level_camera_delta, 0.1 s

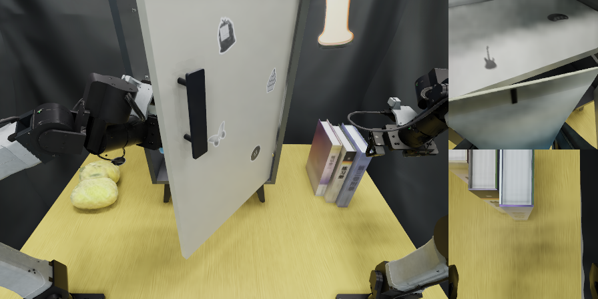R 441 412 521, -1 89 45, 100 1 1, 98. L -143 317 497, 37 39 84, 92 -1 -39, 43. Camera 713, 1 62 79, 100 -1 0

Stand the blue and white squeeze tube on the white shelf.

R500500500 L507463530498498503494
